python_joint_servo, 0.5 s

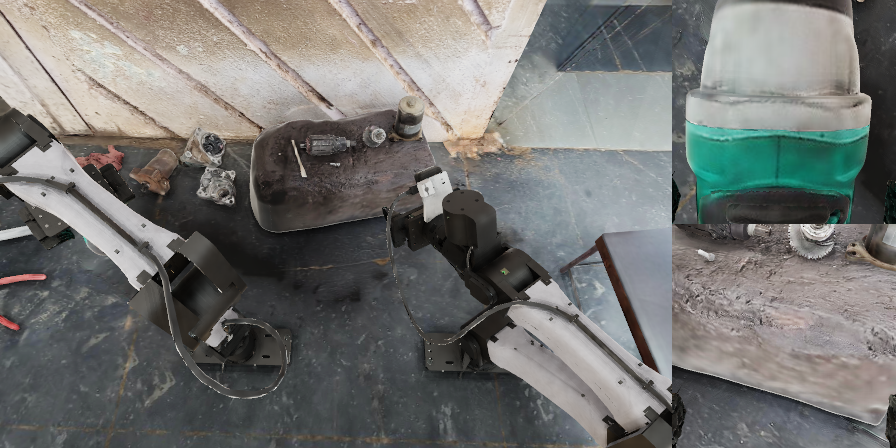R joints 35 36 25 -17 6 3, 235 -87 181, 78 42 -46, 47 -88 0, 93. L joints 57 76 89 -87 6 14, 149 431 263, 23 18 -96, 66 -75 2, 93. Camera -164 30 842, 47 2 -88, 3 -100 -1
right.servo_j([0.619, 0.632, 0.443, -0.290, 0.109, 0.057])
right.gripper.move(0.093)
left.servo_j([0.996, 1.330, 1.561, -1.515, 0.106, 0.253])
left.gripper.move(0.093)

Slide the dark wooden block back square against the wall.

right.gripper.move(0.094)
left.servo_j([1.060, 1.269, 1.701, -1.560, 0.178, 0.355])
left.gripper.move(0.094)
